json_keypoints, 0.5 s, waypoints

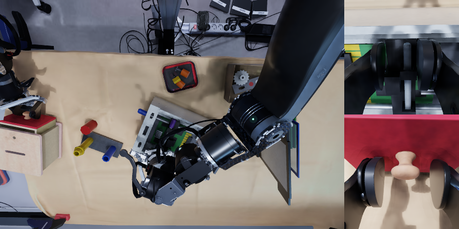R 324 -461 46, 84 -19 -50, -21 -98 2, 43. L 426 -37 92, 25 -10 -96, -39 -92 0, 29. Camera 148 1 553, 32 -1 -95, -1 100 -2
{"right": {"points": [222.9, -438.2, 105.9, 331.0, -430.1, 45.4, 317.6, -492.1, 46.4]}, "left": {"points": [396.0, -24.6, 207.7, 416.3, -59.6, 92.1, 435.4, -14.1, 92.2]}}

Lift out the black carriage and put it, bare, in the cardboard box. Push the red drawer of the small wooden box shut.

{"right": {"points": [246.0, -440.2, 110.3, 355.1, -431.4, 51.6, 341.5, -494.4, 52.2]}, "left": {"points": [396.7, -24.2, 207.9, 421.9, -46.0, 92.2, 429.6, -27.6, 92.1]}}
